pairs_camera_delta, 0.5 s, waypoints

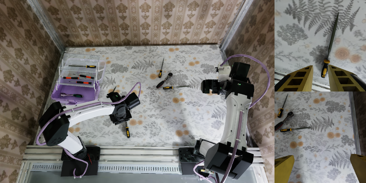R 375 -25 827, 6 -9 99, 100 -1 -6, 93. L -85 153 925, -2 42 91, 93 -32 17, 22. Camera 954, -5 -49 -87

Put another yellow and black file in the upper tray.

R: position x=+0 y=+0 z=+0 rotation rx=+0.0 ry=+0.0 rz=-0.1 grip=+1 | L: position x=+29 y=+35 z=-13 rotation rx=-3.9 ry=+7.4 rz=+7.0 grip=+1
